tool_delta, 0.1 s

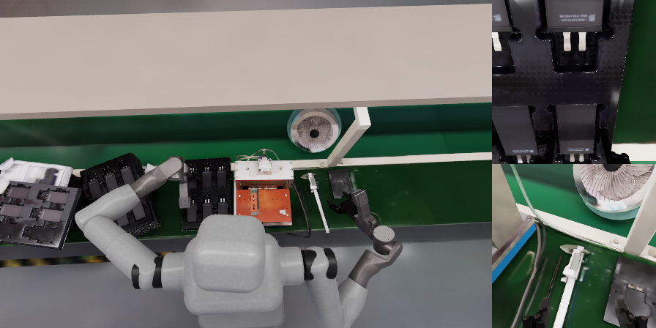R 385 1150 294, -37 58 72, 89 2 45, 70. L -249 1250 413, -1 98 18, -100 1 -7, 47. Camera 1289, 0 93 36, 100 0 0

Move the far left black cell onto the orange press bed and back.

L503499507500501500499
